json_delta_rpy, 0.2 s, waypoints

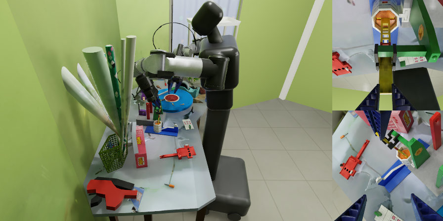R 253 -16 240, 16 73 -66, 72 -54 -43, 59. L 306 115 201, -41 -2 -91, 4 -100 0, 17. Camera 58 1124 886, 17 -81 -57, -98 -20 0

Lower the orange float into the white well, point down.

{"right": {"position": {"x": 0.0, "y": 0.1, "z": 0.0}, "rotation": {"roll": 0.0, "pitch": 0.0, "yaw": -0.1}}, "left": {"position": {"x": -0.2, "y": -0.1, "z": 0.8}, "rotation": {"roll": 0.1, "pitch": -0.5, "yaw": 0.0}, "grip": 0.32}}
